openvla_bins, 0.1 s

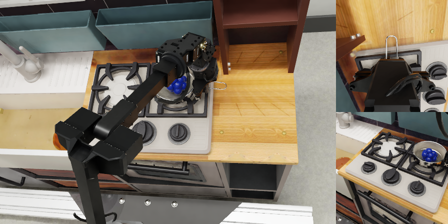R 80 -63 755, 23 38 90, -22 92 -34, 21. Camera 717, -22 -39 -89

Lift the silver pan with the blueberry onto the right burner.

127 126 127 131 129 128 161
